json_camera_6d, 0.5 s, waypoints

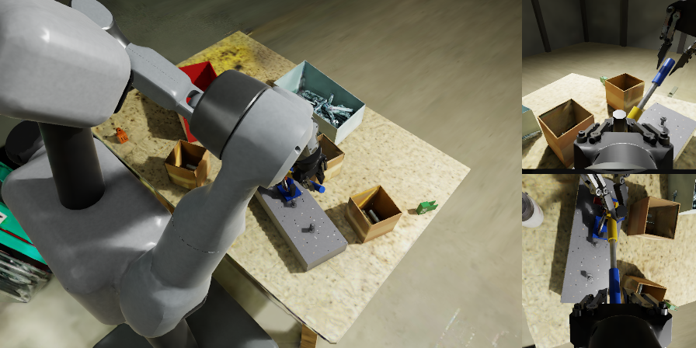R 146 32 1002, 29 47 83, 71 -69 14, 29. L 77 -32 1122, 86 47 22, -27 76 -59, 22. Camera 1045, 0 -61 -79
{"right": {"position": [0.146, 0.032, 1.002], "rotation": [-0.642, -0.547, 0.537, 0.709, -0.691, 0.144], "gripper": 0.029}, "left": {"position": [0.077, -0.032, 1.122], "rotation": [0.444, -0.451, -0.774, -0.267, 0.759, -0.594], "gripper": 0.022}}

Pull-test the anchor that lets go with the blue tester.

{"right": {"position": [0.136, 0.039, 0.999], "rotation": [-0.649, -0.553, 0.523, 0.708, -0.690, 0.148], "gripper": 0.030}, "left": {"position": [0.067, -0.028, 1.119], "rotation": [0.444, -0.450, -0.775, -0.267, 0.759, -0.594], "gripper": 0.000}}
